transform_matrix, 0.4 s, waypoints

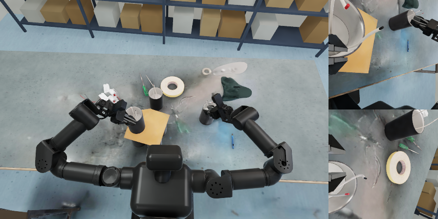R 475 -268 203, 54 46 -71, 65 -76 1, 31. L 302 183 332, -6 -70 -71, -100 7 1, 10. Camera -139 -14 1281, 49 2 -87, 5 -100 0
right matrix: 0.533 0.651 0.541 0.475 0.462 -0.759 0.459 -0.268 0.709 0.006 -0.705 0.203; gripper: 0.031
left matrix: -0.046 -0.997 -0.056 0.302 -0.710 0.071 -0.701 0.183 0.703 0.008 -0.711 0.332; gripper: 0.010

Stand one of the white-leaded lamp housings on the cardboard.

right matrix: 0.533 0.650 0.542 0.475 0.462 -0.760 0.458 -0.268 0.709 0.007 -0.705 0.203; gripper: 0.032
left matrix: -0.047 -0.997 -0.055 0.302 -0.710 0.071 -0.701 0.183 0.703 0.006 -0.712 0.329; gripper: 0.000
